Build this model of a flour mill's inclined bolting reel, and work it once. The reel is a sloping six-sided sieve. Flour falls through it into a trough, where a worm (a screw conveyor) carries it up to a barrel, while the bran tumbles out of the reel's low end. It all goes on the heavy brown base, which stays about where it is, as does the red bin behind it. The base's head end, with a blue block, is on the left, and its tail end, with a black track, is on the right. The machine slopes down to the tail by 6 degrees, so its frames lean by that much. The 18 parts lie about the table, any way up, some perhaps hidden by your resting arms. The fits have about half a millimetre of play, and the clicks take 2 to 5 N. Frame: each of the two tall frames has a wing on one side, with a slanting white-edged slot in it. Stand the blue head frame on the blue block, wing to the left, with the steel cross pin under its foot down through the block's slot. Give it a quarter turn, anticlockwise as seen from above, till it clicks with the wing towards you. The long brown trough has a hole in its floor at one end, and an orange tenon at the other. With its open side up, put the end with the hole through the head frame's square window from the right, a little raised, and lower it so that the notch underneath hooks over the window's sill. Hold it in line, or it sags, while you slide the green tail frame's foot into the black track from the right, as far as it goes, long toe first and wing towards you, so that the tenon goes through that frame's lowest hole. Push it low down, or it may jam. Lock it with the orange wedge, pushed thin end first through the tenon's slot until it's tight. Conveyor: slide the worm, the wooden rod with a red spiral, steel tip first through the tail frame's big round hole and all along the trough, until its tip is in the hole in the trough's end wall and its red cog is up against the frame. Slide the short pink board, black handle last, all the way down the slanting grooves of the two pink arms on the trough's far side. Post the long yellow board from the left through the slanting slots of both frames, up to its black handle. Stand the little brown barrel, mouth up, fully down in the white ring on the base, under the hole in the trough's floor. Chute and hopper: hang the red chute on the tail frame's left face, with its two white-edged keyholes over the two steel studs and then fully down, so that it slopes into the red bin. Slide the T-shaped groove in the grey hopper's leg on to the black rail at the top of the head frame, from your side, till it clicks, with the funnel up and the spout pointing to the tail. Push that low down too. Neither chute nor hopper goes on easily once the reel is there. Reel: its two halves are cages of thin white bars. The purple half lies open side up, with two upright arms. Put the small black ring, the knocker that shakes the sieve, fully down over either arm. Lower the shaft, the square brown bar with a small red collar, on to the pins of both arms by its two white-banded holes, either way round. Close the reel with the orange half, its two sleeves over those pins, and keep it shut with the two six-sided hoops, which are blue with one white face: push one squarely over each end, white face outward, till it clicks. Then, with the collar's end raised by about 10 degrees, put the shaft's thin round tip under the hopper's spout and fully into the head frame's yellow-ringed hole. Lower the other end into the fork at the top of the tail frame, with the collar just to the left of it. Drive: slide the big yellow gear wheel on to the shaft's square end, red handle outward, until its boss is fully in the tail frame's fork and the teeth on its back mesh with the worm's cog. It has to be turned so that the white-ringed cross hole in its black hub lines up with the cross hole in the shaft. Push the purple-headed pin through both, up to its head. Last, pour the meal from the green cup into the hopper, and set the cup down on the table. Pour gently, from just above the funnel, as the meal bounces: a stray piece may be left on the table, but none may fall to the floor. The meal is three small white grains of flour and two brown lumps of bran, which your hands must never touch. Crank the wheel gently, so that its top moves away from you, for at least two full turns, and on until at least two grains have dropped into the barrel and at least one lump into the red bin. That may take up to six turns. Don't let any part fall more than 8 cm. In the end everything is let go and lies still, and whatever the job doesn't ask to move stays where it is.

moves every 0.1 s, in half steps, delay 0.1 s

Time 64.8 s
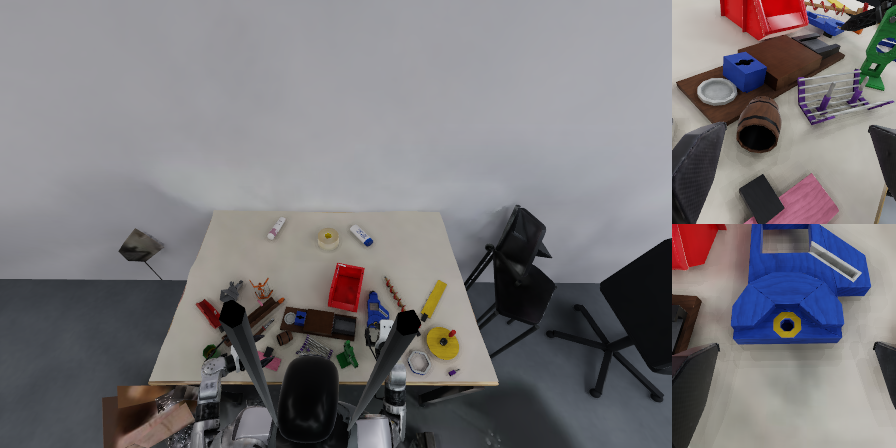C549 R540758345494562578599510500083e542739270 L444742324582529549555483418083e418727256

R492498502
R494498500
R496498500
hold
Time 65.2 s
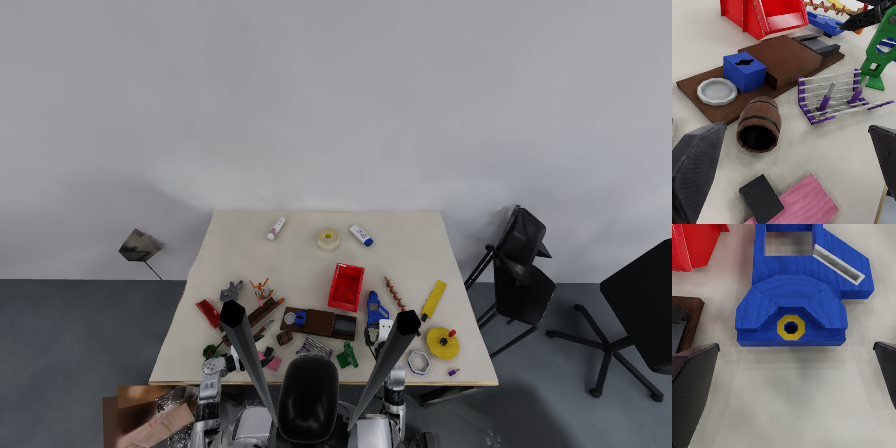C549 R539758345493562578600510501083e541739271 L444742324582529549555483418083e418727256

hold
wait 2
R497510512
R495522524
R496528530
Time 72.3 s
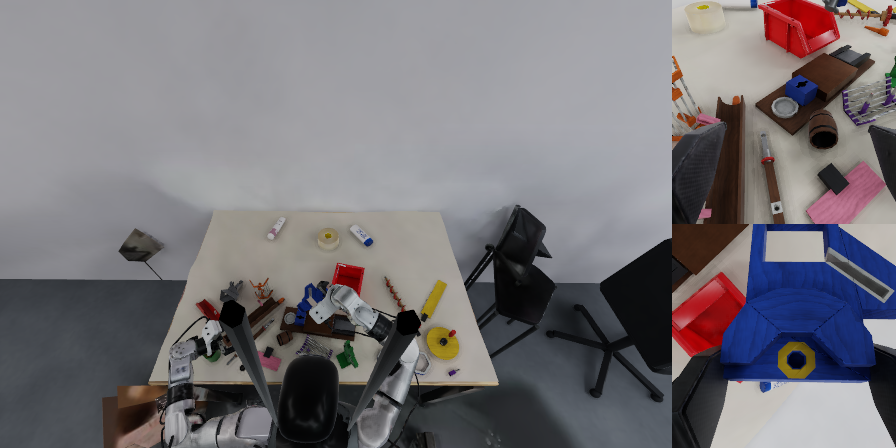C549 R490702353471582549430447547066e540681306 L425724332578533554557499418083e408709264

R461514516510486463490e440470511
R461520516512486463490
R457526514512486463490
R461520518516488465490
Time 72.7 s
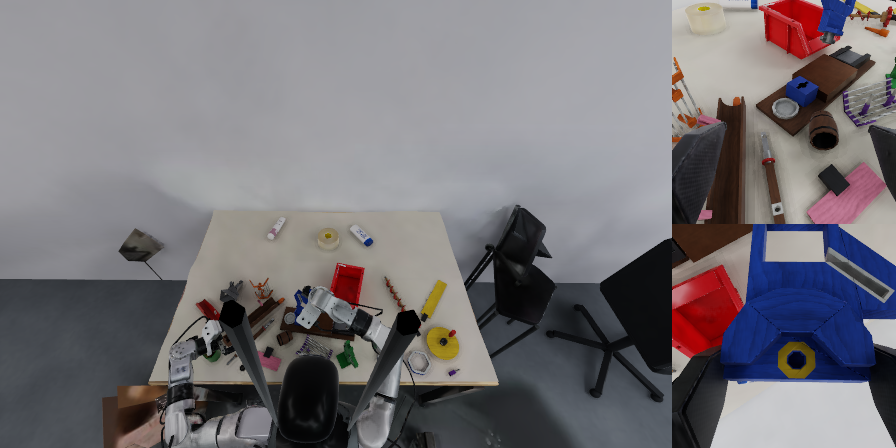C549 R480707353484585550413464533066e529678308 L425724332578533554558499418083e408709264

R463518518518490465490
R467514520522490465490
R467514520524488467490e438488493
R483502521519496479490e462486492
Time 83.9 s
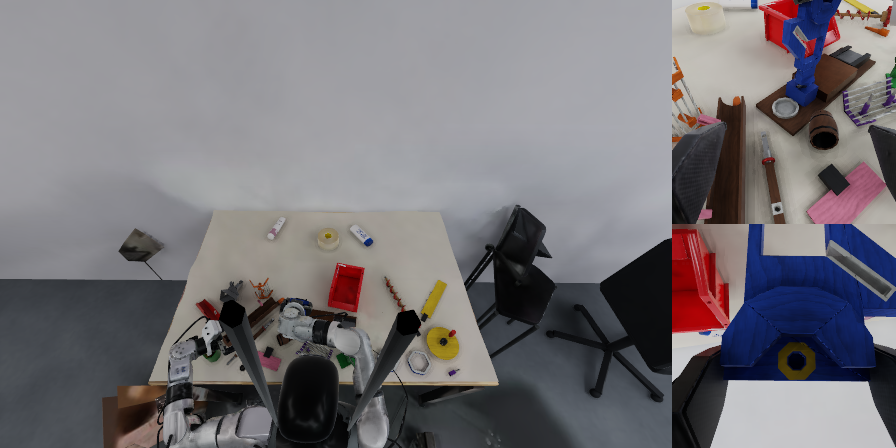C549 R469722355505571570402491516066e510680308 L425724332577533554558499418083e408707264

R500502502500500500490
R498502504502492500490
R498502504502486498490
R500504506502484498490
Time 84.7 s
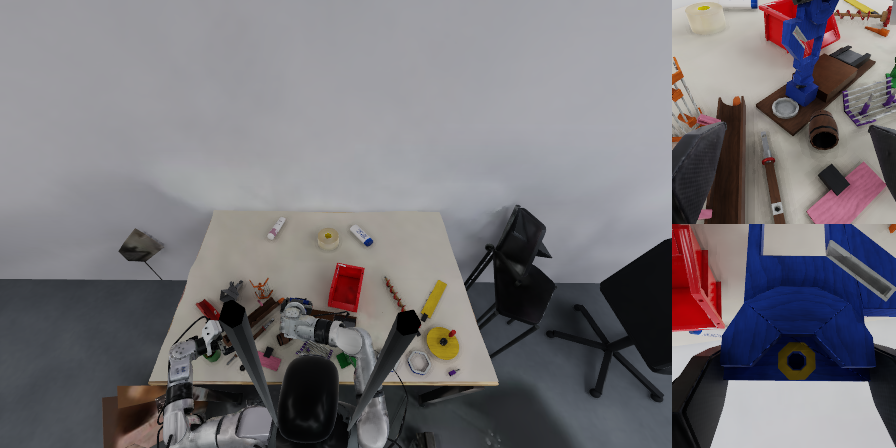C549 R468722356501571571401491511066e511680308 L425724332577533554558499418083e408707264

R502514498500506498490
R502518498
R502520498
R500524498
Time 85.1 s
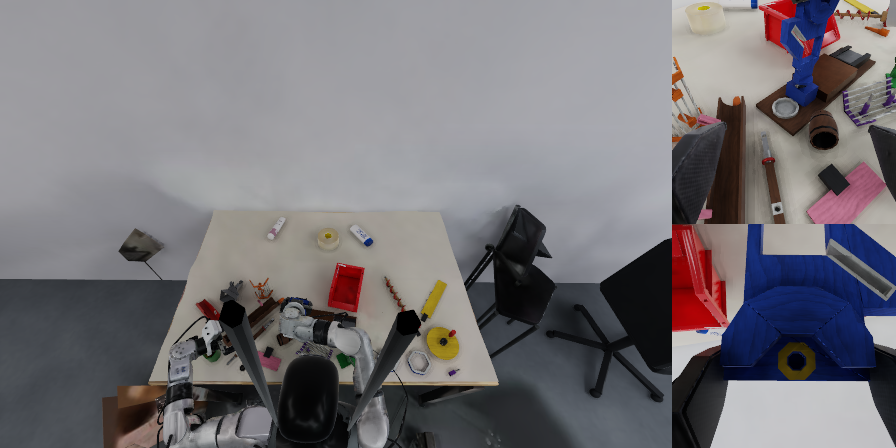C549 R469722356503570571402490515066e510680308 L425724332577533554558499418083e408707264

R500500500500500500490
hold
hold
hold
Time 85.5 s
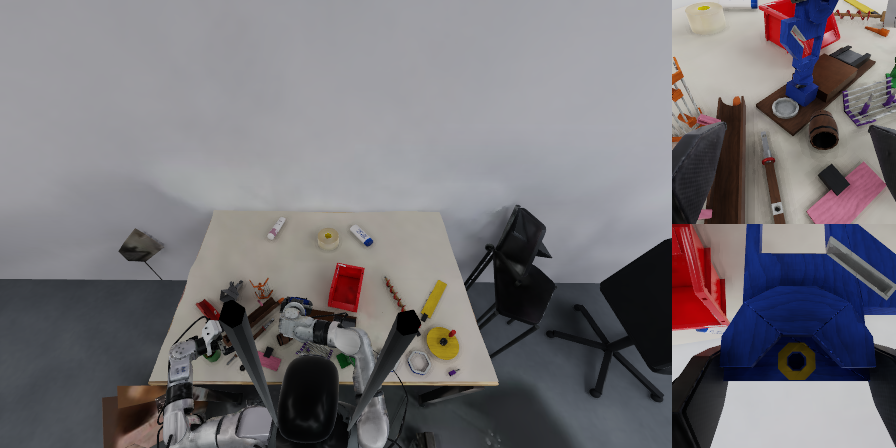C549 R469722356503569572402490514066e510680308 L425724332577533554558499418083e408707264

hold
R500498500502500500490
R502494498504498498490
R502490496
R502486498506498498490
R502486502506500498490
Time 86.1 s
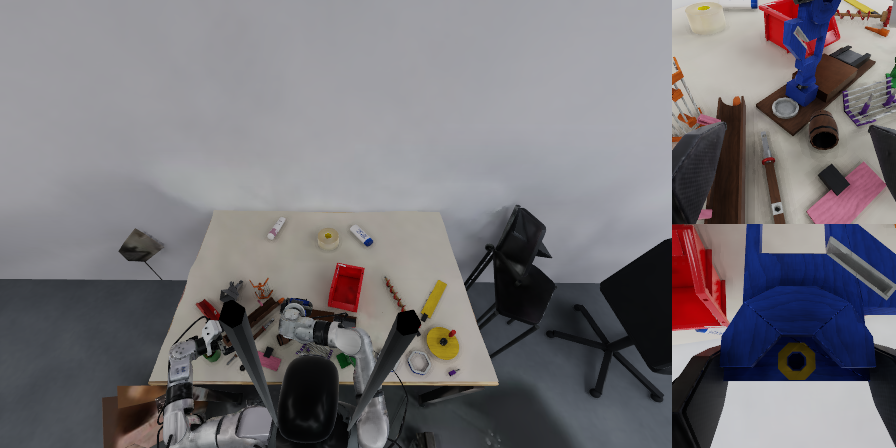C549 R469722355503570572401491513066e511680308 L425724332577533554558499418083e408707264

R502490504
R500492504
R500494504
R500494504
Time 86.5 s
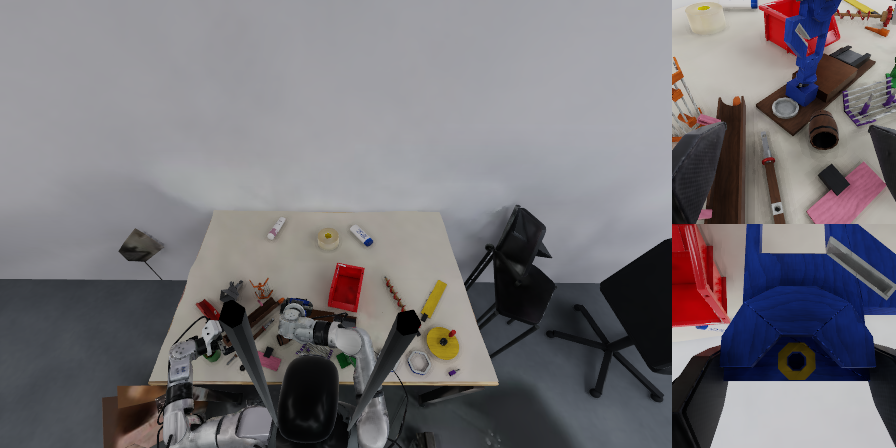C549 R469721355504569572401491513066e511679308 L425724332577533554558499418083e408707264

R500494504
R500496504
hold
hold
hold
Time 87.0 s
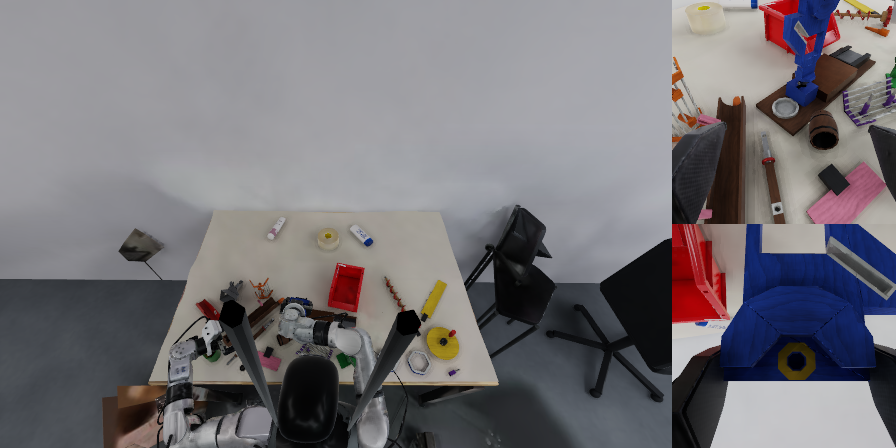C549 R469720356504568573401491513066e511679308 L425724332577533554558499418083e408708264

hold
L518522509496496492500
L537542518491494484500
L547550520489494481500
L551552523487492481500
L555552527485492479500
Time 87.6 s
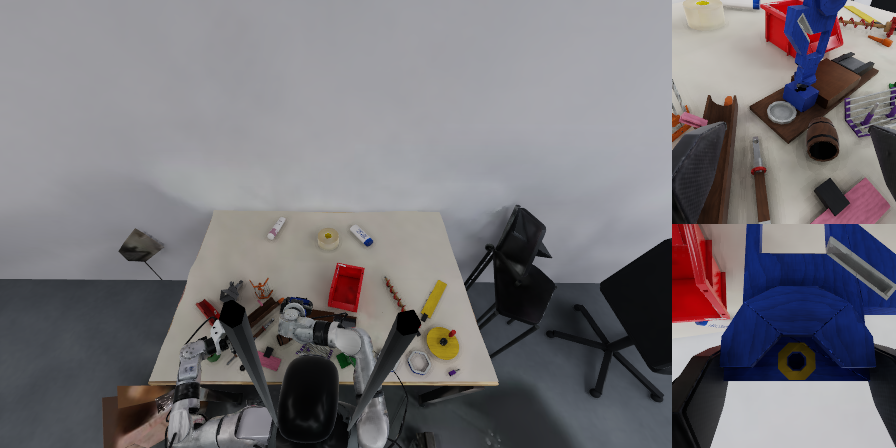C549 R469720356504568573401491513066e511679308 L431731335577528556561490421083e409713266

L553546527487492481500
L555548525485496481500
L559546521483500483500
L557544519483502485500
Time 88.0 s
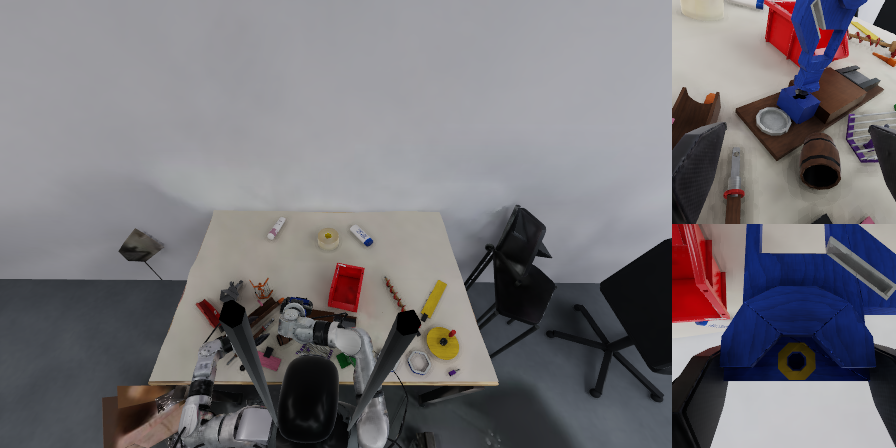C549 R469720356504568573401491513066e511679308 L440738341578523558562477425083e412719269

L537534510488502493500
L532528506490502495500
L532522506494504494500
L536518506494504494500
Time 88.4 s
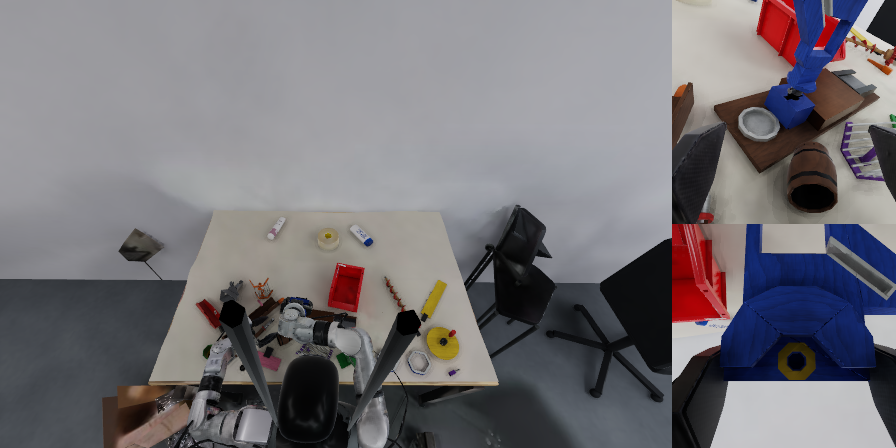C549 R469720356504568573401491513066e511679308 L446743342580522556560468427083e414722271

L530516504494504496500
L526512503496504496500
L526508503498504496500
L524508505498502496500
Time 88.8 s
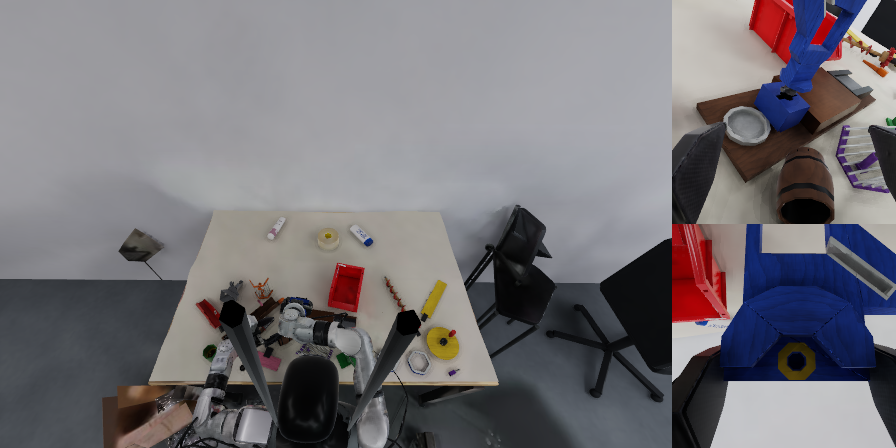C549 R469720356504568573401491513066e511679308 L450746343581522555559465427083e416724273

L522508505
L524508505498504496500
L518506503
L514504501
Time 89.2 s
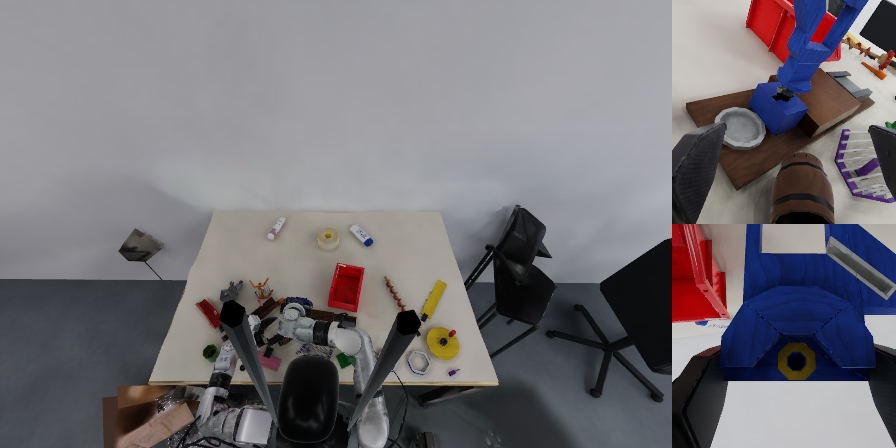C549 R469720356504568573401491513066e511679308 L452747344581521554558462428083e417725274

L510500499
L510498499
L510498499
L510498499
L508498500
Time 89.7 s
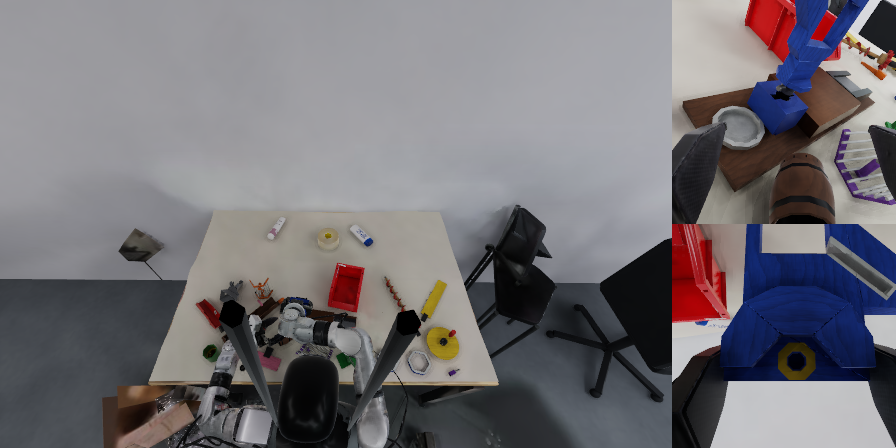C549 R469720356504568573401491513066e511679308 L453748344581521554558462428083e417726274

L506498500
L504498500
hold
hold
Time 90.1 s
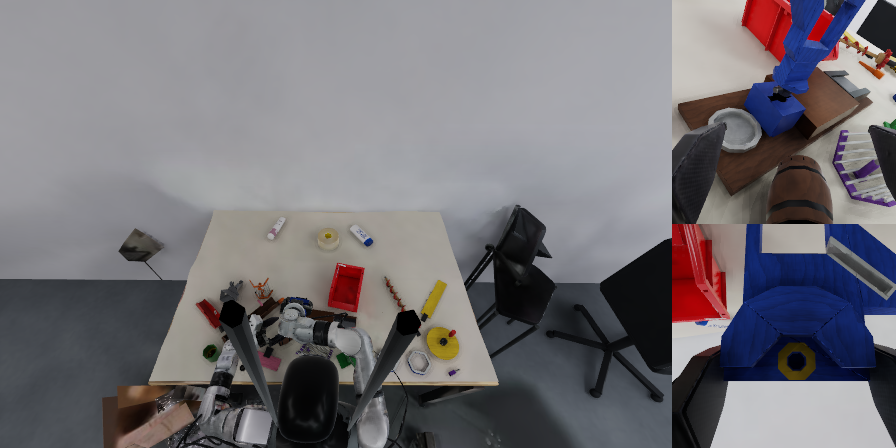C549 R469720356504568573401491513066e510679308 L453747344582521553557462427083e417726274

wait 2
R500502500
R500504502
R502504502
R500504502
R500506502
R500508502
R500508500
R502508500
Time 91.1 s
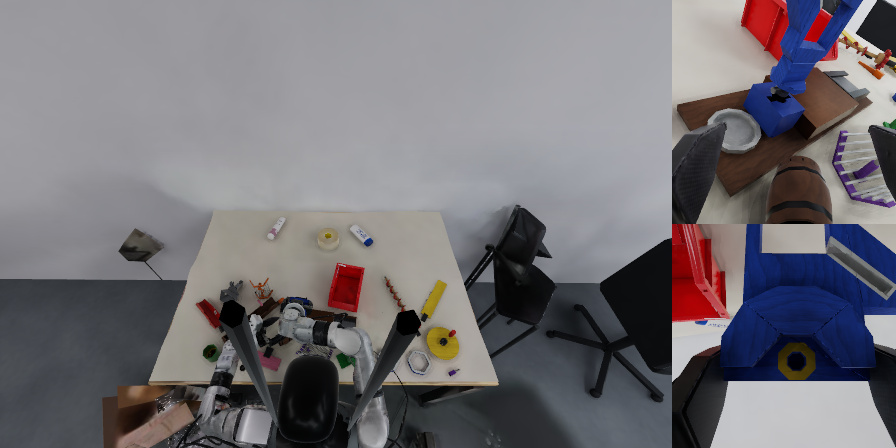C549 R469721356504568574401491513066e510679308 L453747344582521553557462427083e417726274

R502506500
R500506500
R500506500
R500506500
R500504500
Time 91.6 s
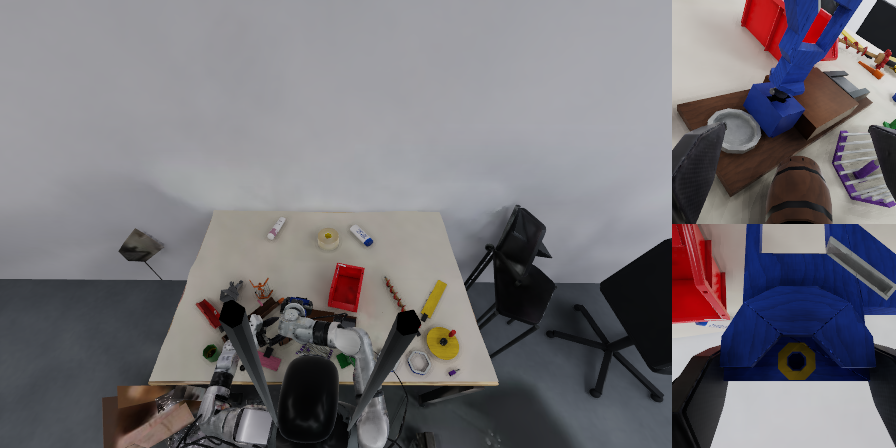C549 R469721356504568574401491513066e510680308 L453747344582521553557462427083e417726274

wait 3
R500502500
R500504500502500500490
R500504498
R500502498
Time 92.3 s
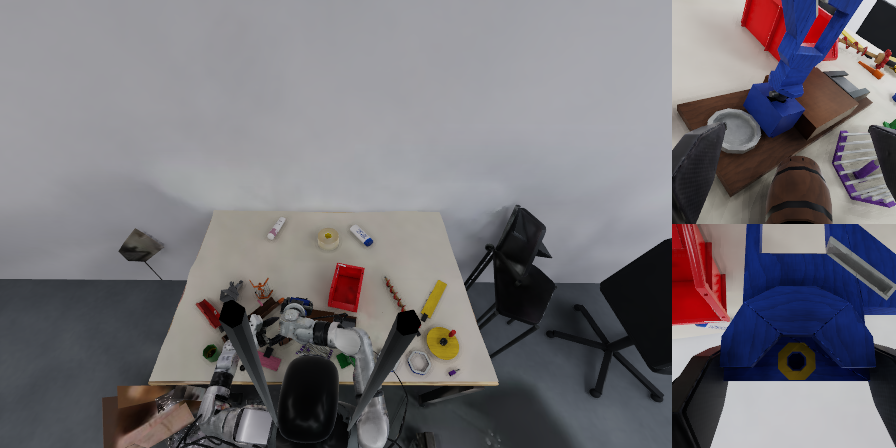C549 R469722356504567574401491514066e510680308 L453747344582521553557462427083e417726274

R500504498
R500504498
R500506498
R500508498
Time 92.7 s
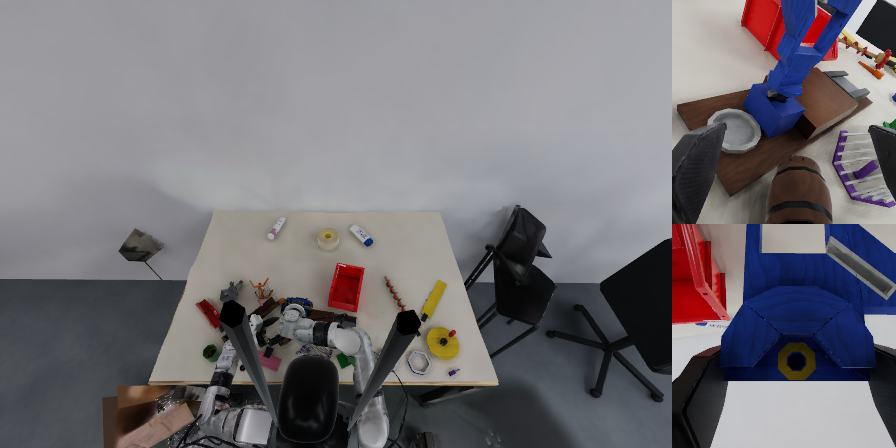C549 R469722356504567574401491513066e510680308 L453747344582521553557462427083e417726274

R498510498
R498514496
R498516496
R500500500500500500490
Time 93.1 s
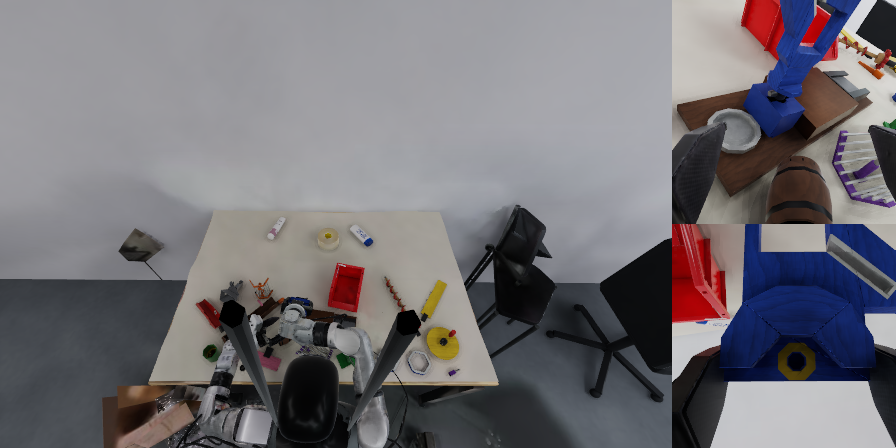C549 R469722357504566575401490514066e510680308 L453747344582521553557462427083e417726274

R500500500
hold
hold
hold
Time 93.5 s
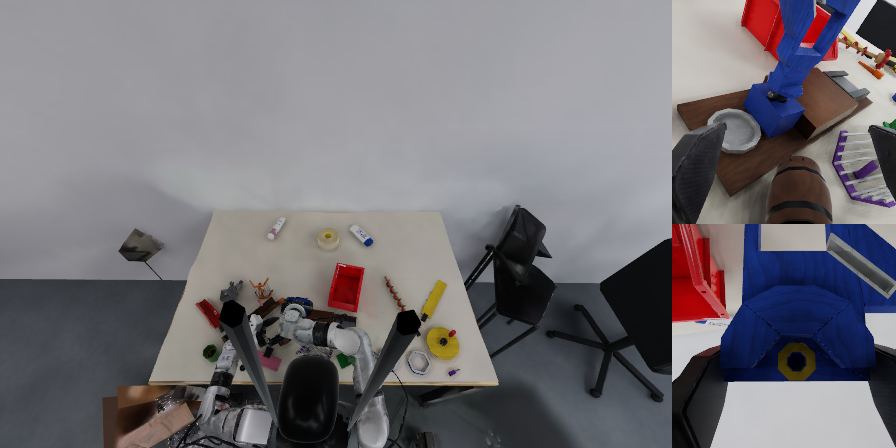C549 R469722357504566575401491513066e510681308 L453747344582521553557462427083e417726274

R500500498
R500498498502502502490
R500498496
R500496494
R500496496
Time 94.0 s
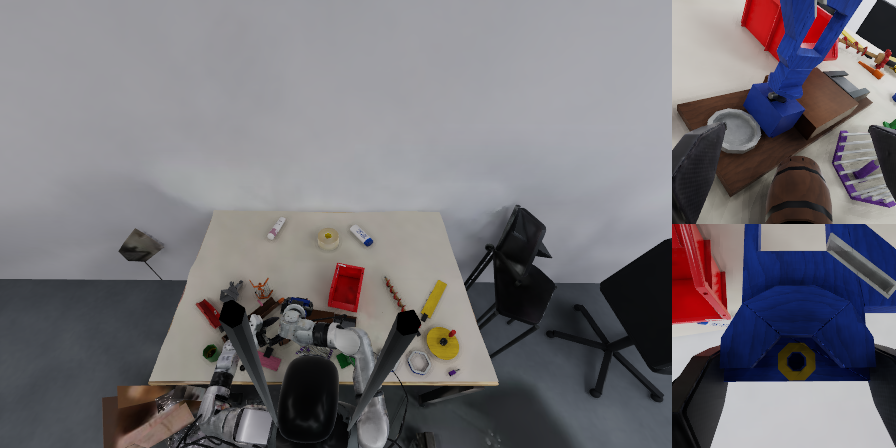C549 R469722356505566575402490515066e510681308 L453747344582521553557462427083e417726274

R498498496
hold
hold
hold
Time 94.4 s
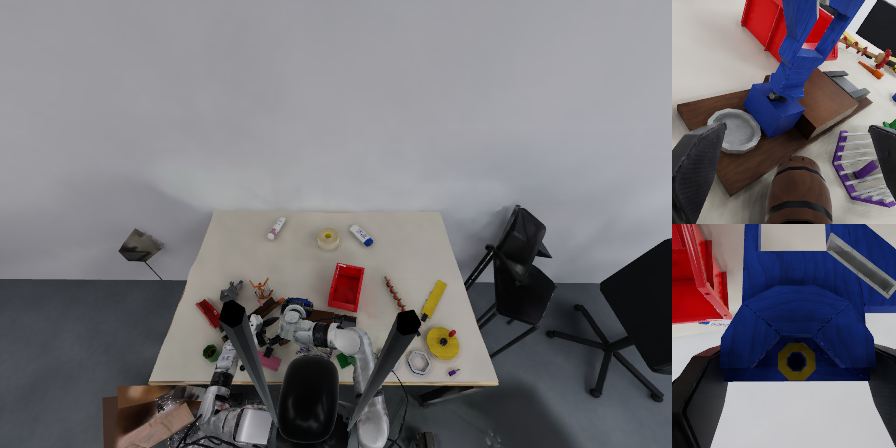C549 R469722356505566575402490515066e510680308 L453747344582521553557462427083e417726274

hold
hold
hold
hold
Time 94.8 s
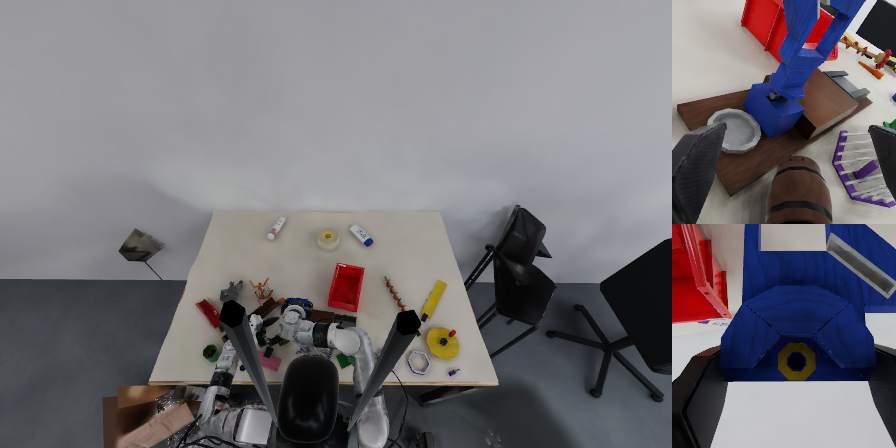C549 R469722356504565576402490514066e510680308 L453747344582521553557462427083e417726274

hold
R498502500
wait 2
R500504500
R500506500
R498508500
R498510500
R498510500
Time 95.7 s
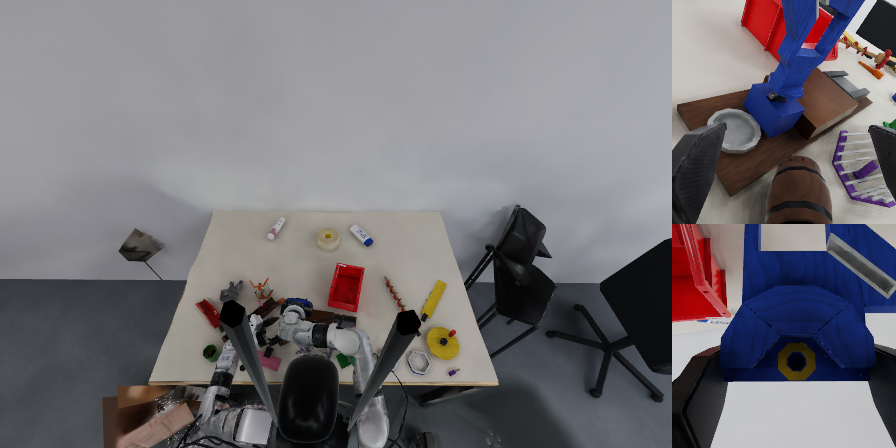C549 R469722356505565576402490514066e510681308 L453747344582521553557462427083e417726274

R500512500
R500500500500500500490
hold
hold
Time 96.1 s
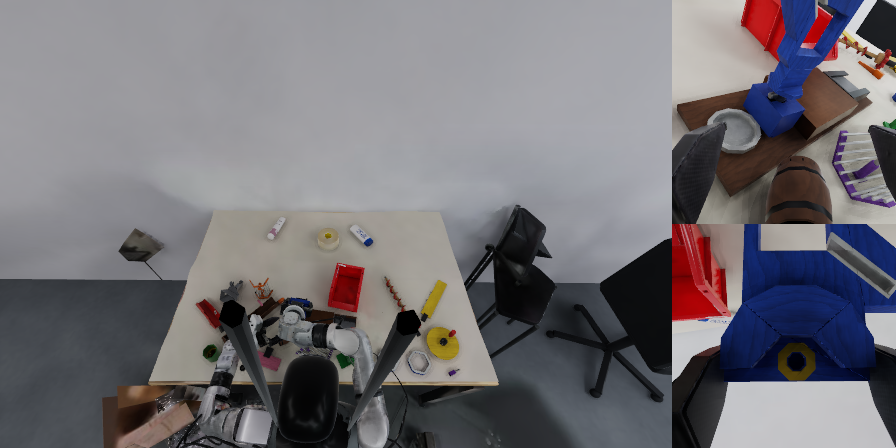C549 R469722356505564576402490514066e510681308 L453747344582521553557462427083e417726274

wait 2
R500500500
hold
R502500500
hold
R502498498
R502500498
hold
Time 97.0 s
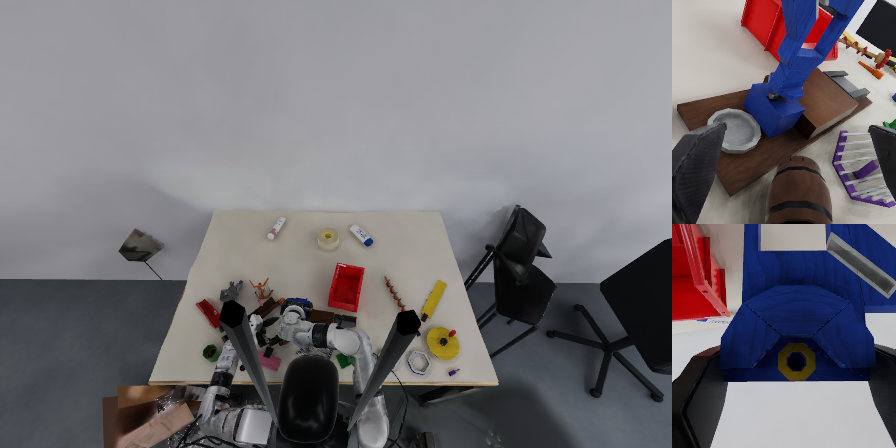C549 R469722356504564576401490514066e510681308 L453747344582521553557462427083e417726274

hold
hold
R502502500
hold
hold
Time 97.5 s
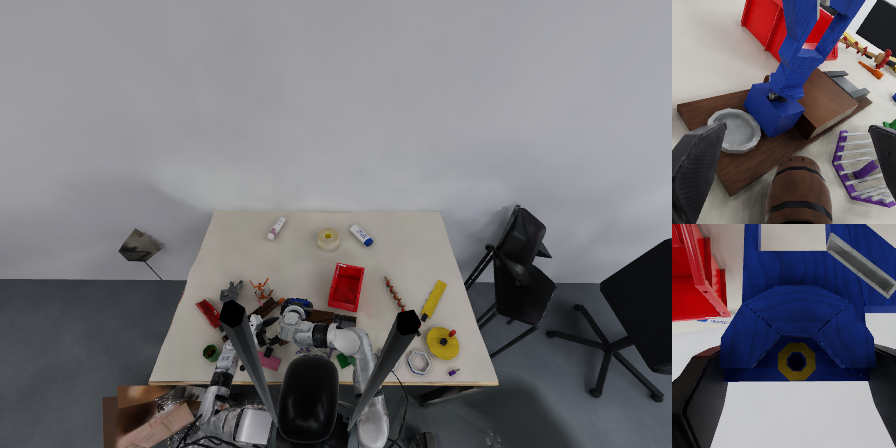C549 R469722356505564576401490514066e510681308 L453747344582521553557462427083e417726274

R500504500
R500506500
R500508500
R500510500
R498512500
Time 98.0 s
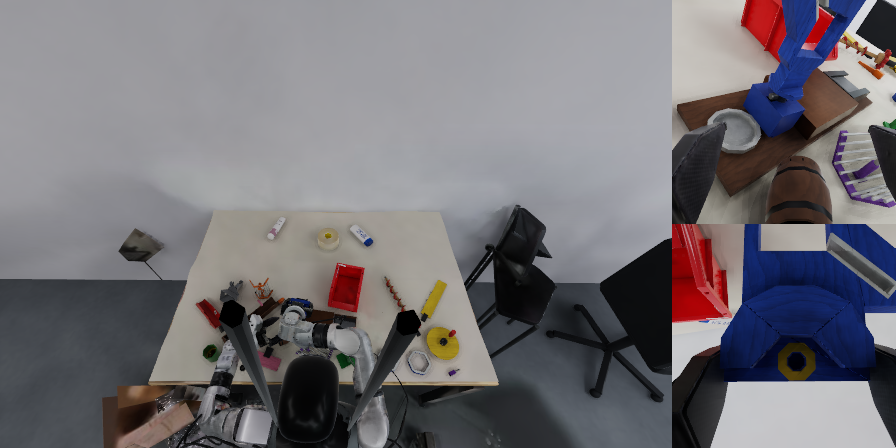C549 R469723356505565576402490515066e510681308 L453747344582521553557462427083e417726274

R496512500
R496510500
R498510502
R498508502
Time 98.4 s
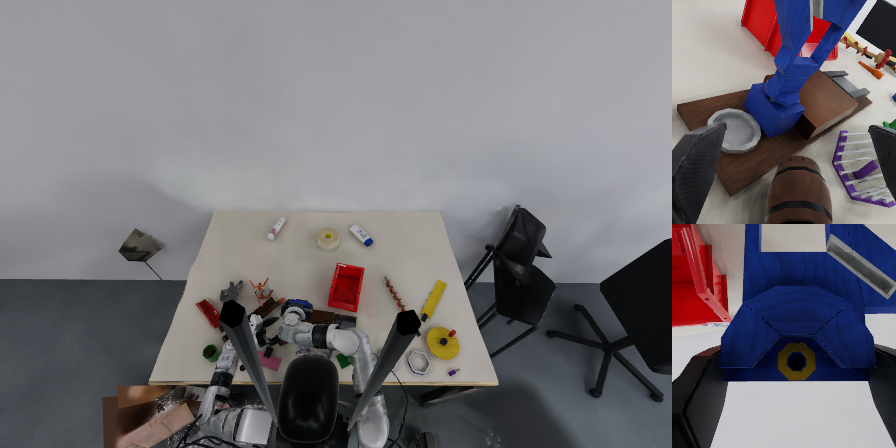C549 R469724356505565576402490515066e510682309 L453747344582521553557462427083e417726274

R498506502
hold
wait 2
R498502502500484500490
R496502502498468498490
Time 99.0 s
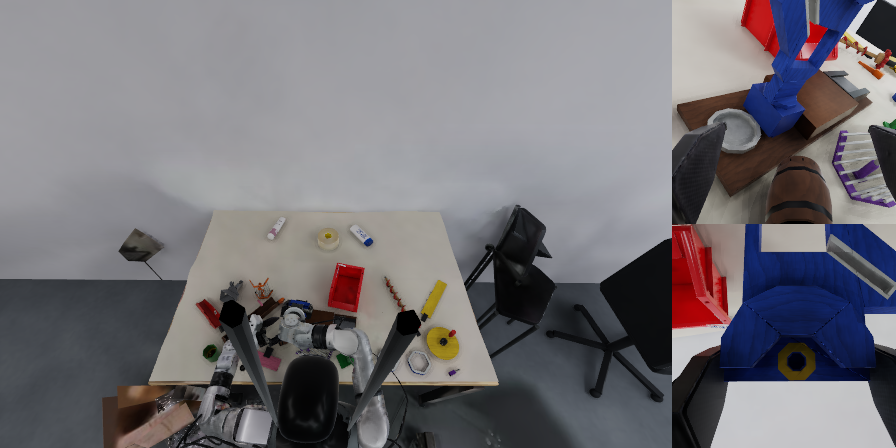C549 R469725356504565576401490513066e511682309 L453747344582521553557462427083e417726274

R496500500500456498490
R494500496502454498490
R494502494504454498490
R494502494504454498490
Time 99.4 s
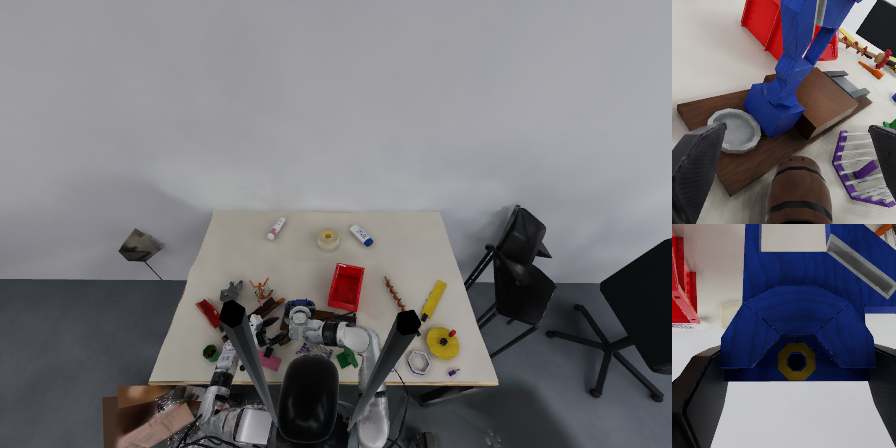C549 R468725356484564575401490488066e518680309 L453747344582521553557462427083e417726274

R494502494504454498490
R496502494504454498490
R496502492504454498490
R496502492504456498490
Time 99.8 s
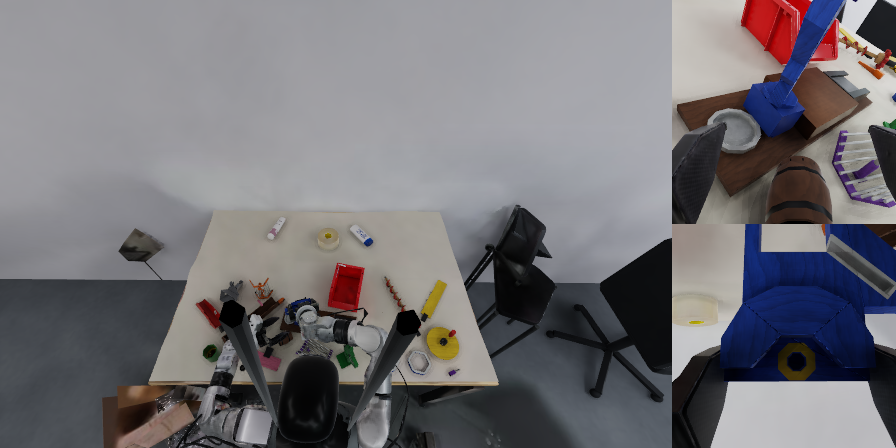C549 R468725356465562570408491462066e524679309 L453747344582521553557462427083e417726274

R496502492504456496490
R496502492504454498490
R498502492504454498490
R498502492504454498490
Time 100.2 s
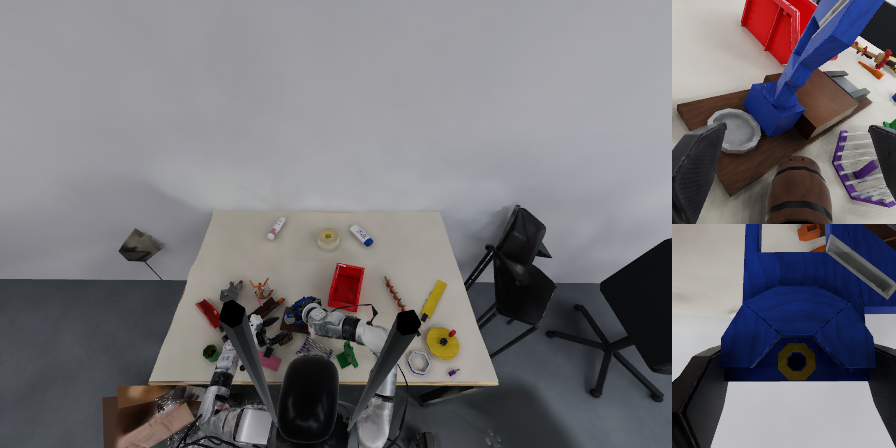C549 R467725355448561560421493439066e529678308 L453747344582521553557462427083e417726274

R498502492502456498490
R498504494502456498490
R500504494502456498490
R500502492502454498490
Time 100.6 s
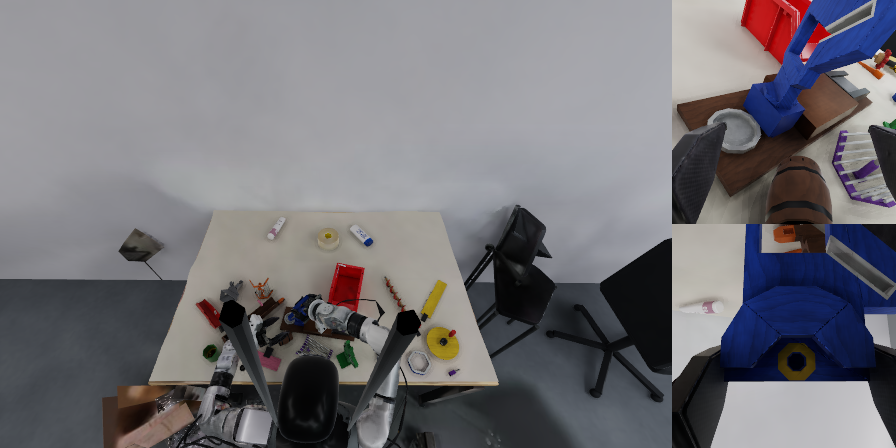C549 R467725355434560546440495420066e530678308 L453747344582521553557462427083e417726274

R500504492502454498490
R500504492502456498490e498518506
R502502494502456498490
R500502492502456498490
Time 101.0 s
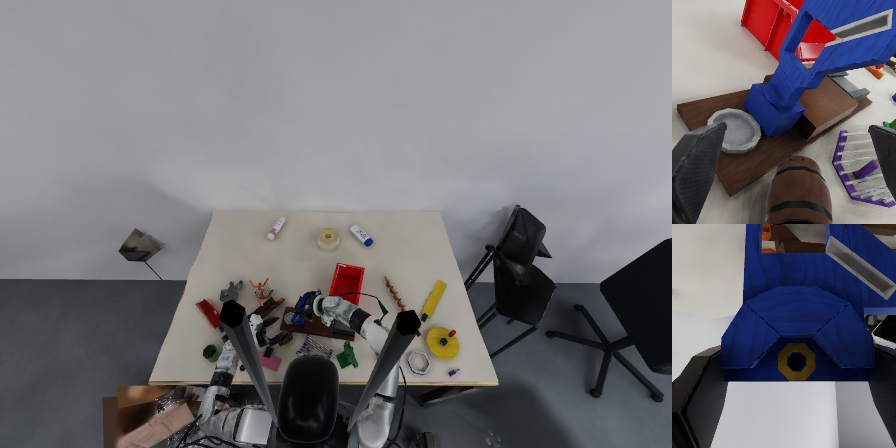C549 R467725354424559528463498407066e530680309 L453747344582521553557462427083e417726274

R502502492502456498490
R502502494502456498490
R504504494500470498490
R502502496498486500490
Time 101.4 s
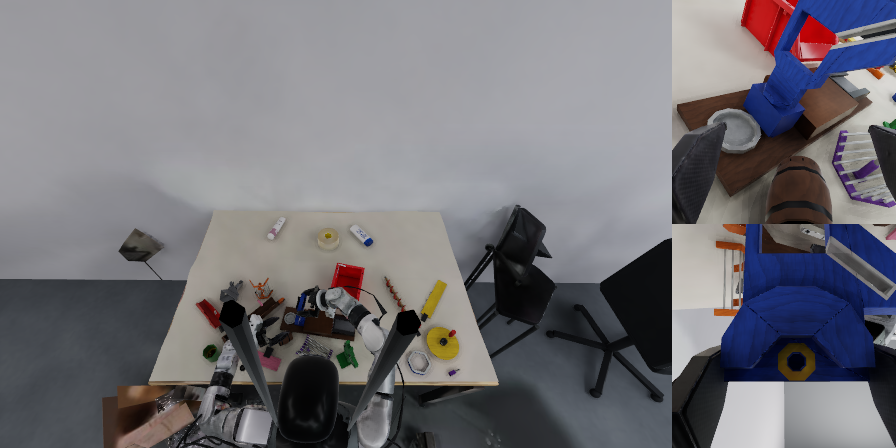C549 R467725353420559510487500401066e527684310 L453747344582521553557462427083e417726274

R504504496
R502502496
R502502496
R502504496
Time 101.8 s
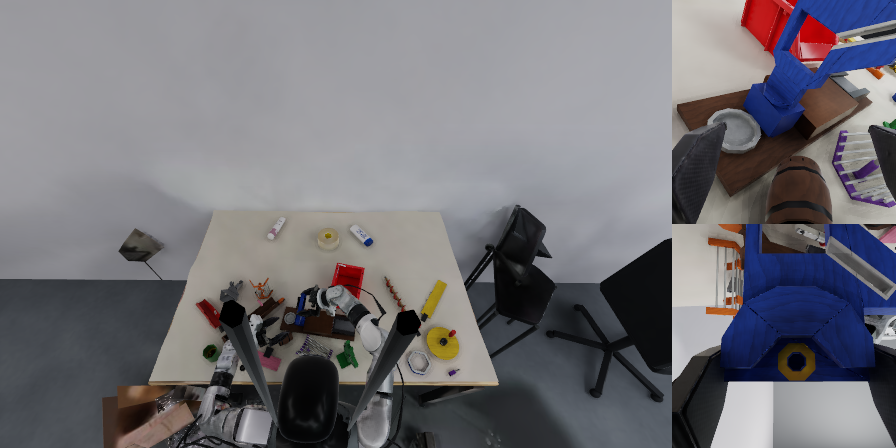C549 R467725353419559509489500401066e526685311 L453747344582521553557462427083e417726274

R502504496
R502502496
R502502496
R502502498
R502502498
hold
R500500500500500500490
R500500500500500500516
R500500500500500500516
R500500502500500500514
R497492512508504502500
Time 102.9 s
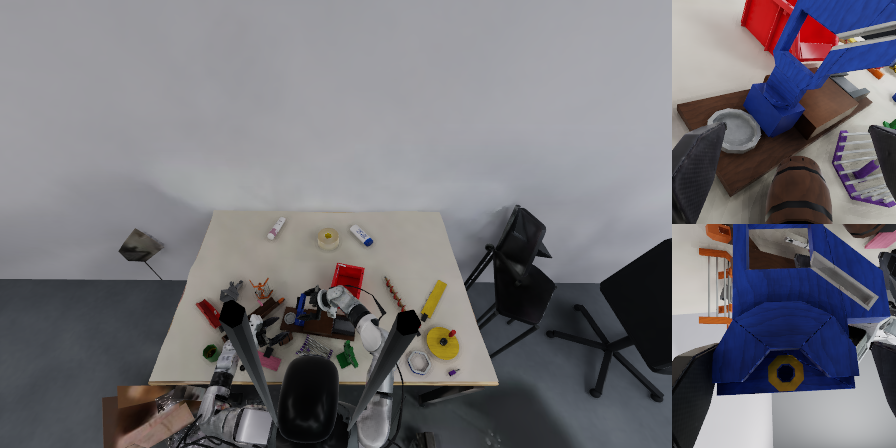C549 R468726352420560506490496401080e527685311 L453747344582521553557462427083e417726274

R497490510508504502500
R498492506
R498492502
R498492504
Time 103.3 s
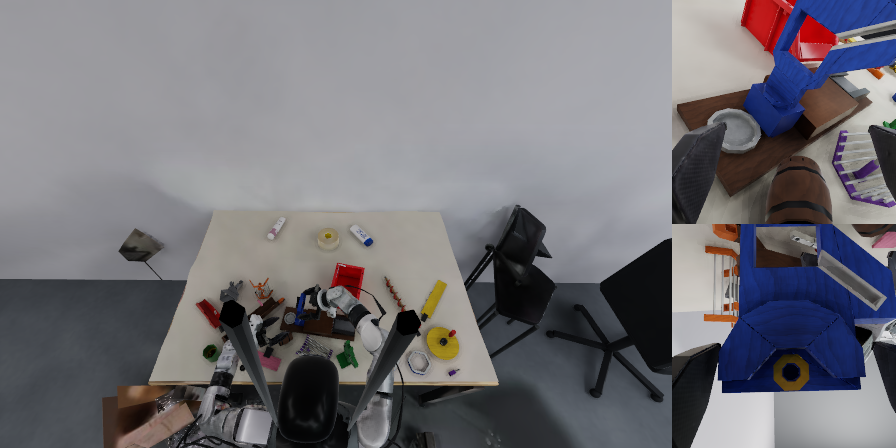C549 R467726353420559509489499401081e527685310 L453747344582521553557462427083e417726274

R498496502
hold
hold
hold
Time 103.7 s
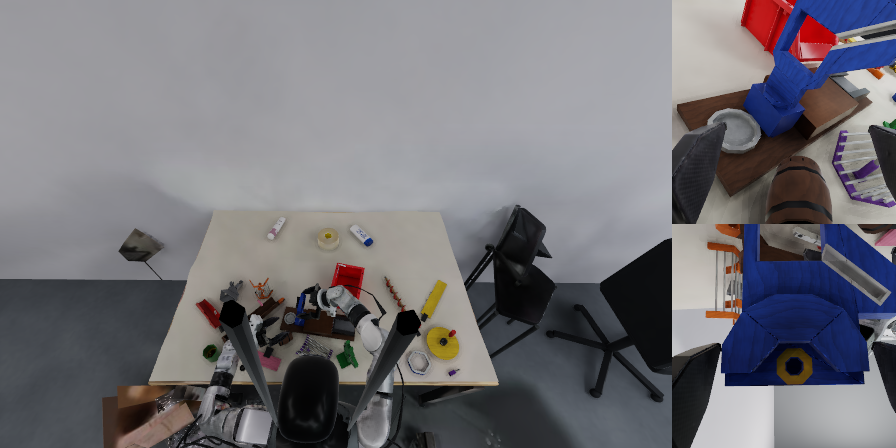C549 R467725353420559509488500401081e527684310 L453747344582521553557462427083e417725276

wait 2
R516488499 L485484519497504514478
R532474496500498502500 L470468538493510528478
R530478496 L472476533491508526487
R526484495494500504500 L463486524487504527500
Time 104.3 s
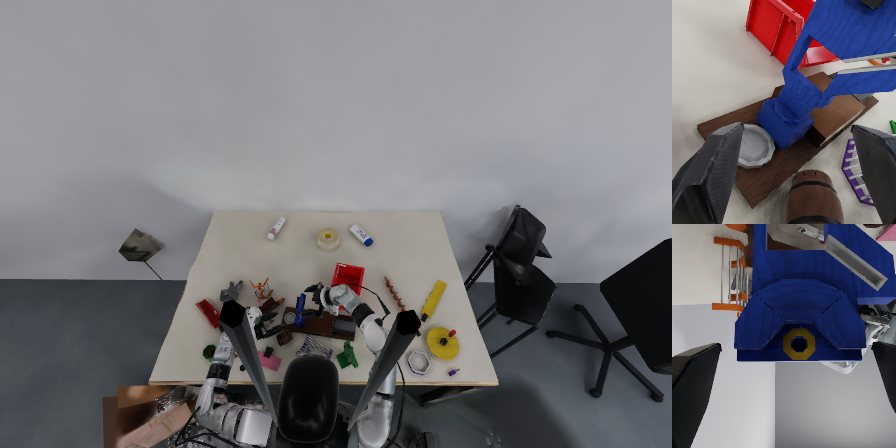C549 R471722354419558510488500401081e530683310 L450742349581530550558469424061e415720280

R524482493492504508500 L455484522486502533500
R522482497485514517500 L449488519484500541500
R508486496477518525500 L454508504480500541500
R500490498472522531500 L456522494480502543500
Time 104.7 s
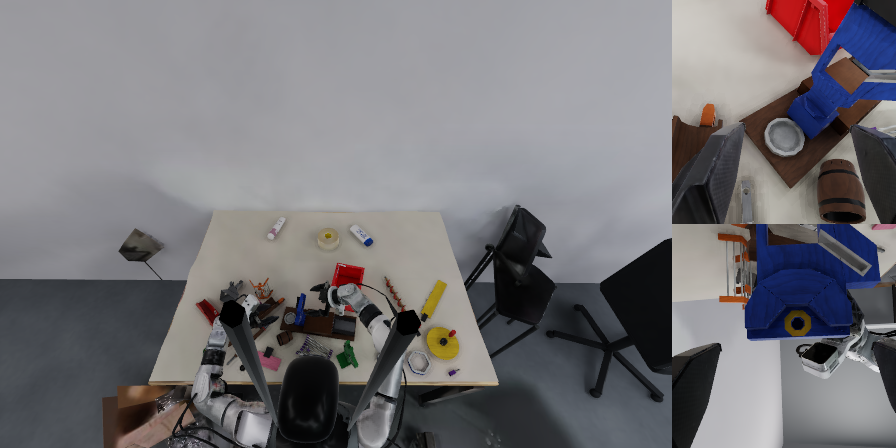C549 R474719353416552511483493402081e534682308 L444739352574550545562476425061e414712286

R504492502470524532500 L454522496484502545500
R506488506472526531500 L438512503488500545500
R506484508472526531500 L424498508490500545500
R510482507472526531500 L415500512488496545500
